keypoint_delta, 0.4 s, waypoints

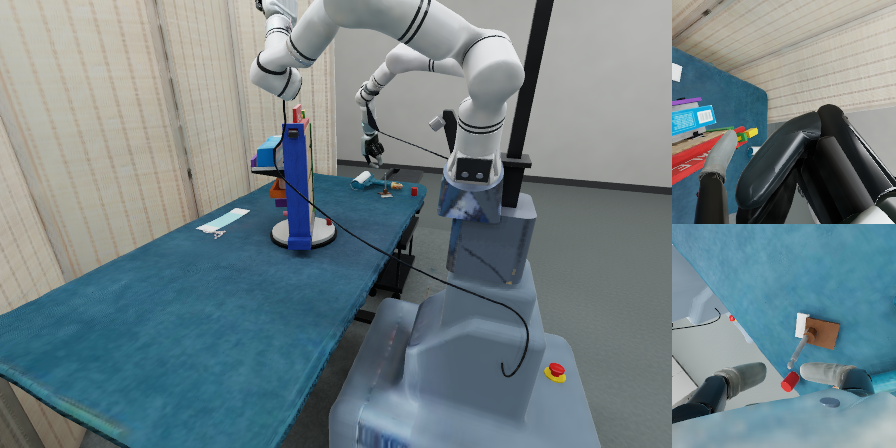R 176 357 1427, 37 81 -44, -23 55 80, 29, tips -3 94 123, -15 119 150, -15 87 76, -34 79 72, -51 80 66. L -153 -96 986, -24 41 88, 22 -86 47, 88, tips 6 71 142, 17 149 151, 21 87 84, 37 78 73, 54 80 67. Camera 486, 0 40 92, 100 1 0

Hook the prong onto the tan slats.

R509514509493500498503495493t500500500i500500500 L500500500501496502499504498i500499500r500500500
